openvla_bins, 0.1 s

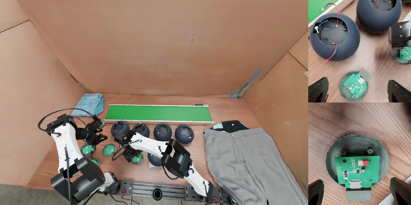R -122 338 754, 0 65 76, 75 -51 43, 75. L -295 184 670, 47 25 85, 67 52 -52, 65. Camera 850, -1 -65 -76

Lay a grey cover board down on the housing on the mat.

128 130 130 128 127 129 201 122 127 127 128 128 128 177
